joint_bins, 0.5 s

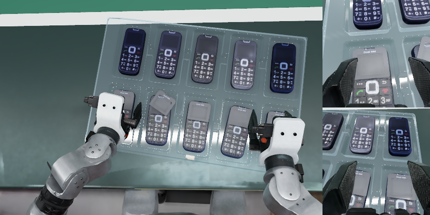R joints 17 -36 2 -54 56 42 -41, 233 -175 95, 85 -3 -53, -3 -100 0, 59. L joints -3 42 -11 -38 -62 53 34, 264 133 50, 73 -16 -66, -21 -98 0, 60. Camera 157 -12 703, 14 10 -99, 3 -100 -9

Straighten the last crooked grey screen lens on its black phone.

128 128 128 128 128 128 128 189 114 131 115 126 130 135 119 188
